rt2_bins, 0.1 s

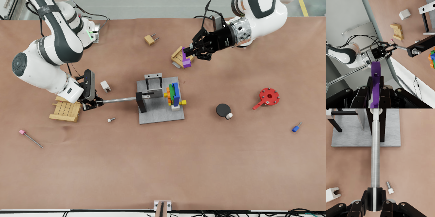R 514 -292 175, -4 33 -94, 99 12 0, 26. L 391 112 376, 24 -94 -24, 34 32 -88, 16. Camera 827 30 932, -34 -2 -94, 0 100 -2

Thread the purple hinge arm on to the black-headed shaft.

0 128 128 128 128 128 128 255 129 120 124 124 133 129 255
